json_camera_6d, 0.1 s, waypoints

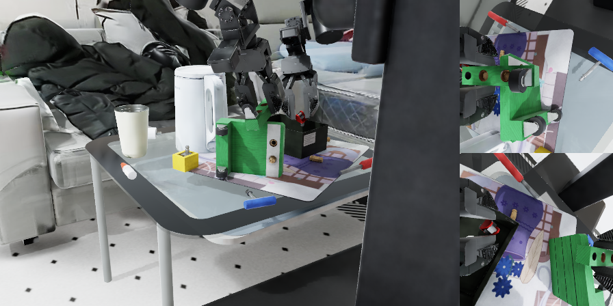R 188 -102 1147, 2 97 -26, -95 9 29, 26. L 78 -100 977, 28 77 57, -89 0 45, 30. Camera 387, 0 -94 -33
{"right": {"position": [0.188, -0.102, 1.147], "rotation": [-0.308, -0.240, -0.920, -0.951, 0.095, 0.294], "gripper": 0.026}, "left": {"position": [0.078, -0.100, 0.977], "rotation": [-0.349, 0.633, -0.691, -0.894, -0.004, 0.448], "gripper": 0.030}}

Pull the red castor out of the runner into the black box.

{"right": {"position": [0.205, -0.091, 1.158], "rotation": [-0.309, -0.216, -0.926, -0.950, 0.117, 0.289], "gripper": 0.000}, "left": {"position": [0.078, -0.100, 0.978], "rotation": [-0.348, 0.633, -0.691, -0.895, -0.004, 0.447], "gripper": 0.000}}
